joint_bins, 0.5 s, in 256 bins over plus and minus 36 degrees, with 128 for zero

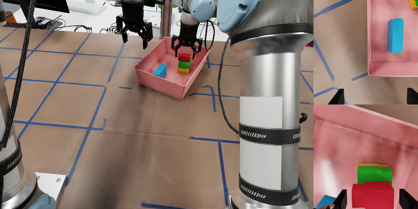R joints 100 -47 69 -112 -90 16, 715 -111 83, -1 0 -100, -10 -100 0, 76. L joints -103 -112 -85 -73 90 10, 588 101 202, -1 0 -100, -39 -92 0, 87. Camera -88 -40 611, 67 5 -74, 9 -100 2

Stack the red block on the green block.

125 85 161 138 128 125 255 128 128 128 128 128 128 255
